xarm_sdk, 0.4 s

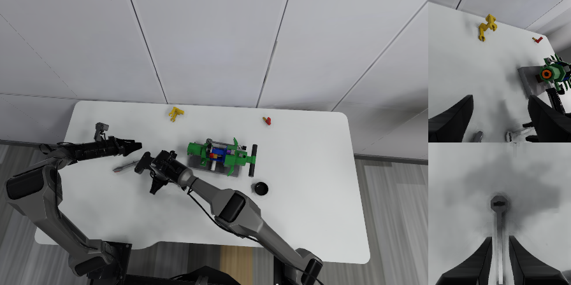R 289 166 26, 6 18 -98, 92 -39 -2, 20. L 393 278 89, 39 -79 -48, -41 -61 68, 70. Camera 58 -45 958, 38 3 -92, 5 -100 -1
right.set_servo_cartesian([289.1, 165.9, 25.7, -178.9, -11.0, 67.1])
right.set_gripper_position(168)
left.set_servo_cartesian([393.4, 278.0, 88.8, 125.3, -34.1, 4.7])
left.set_gripper_position(599)

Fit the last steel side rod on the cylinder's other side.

right.set_servo_cartesian([289.1, 167.4, 20.7, -178.9, -11.2, 67.1])
left.set_servo_cartesian([393.6, 278.2, 88.8, 125.5, -34.1, 4.6])
left.set_gripper_position(600)
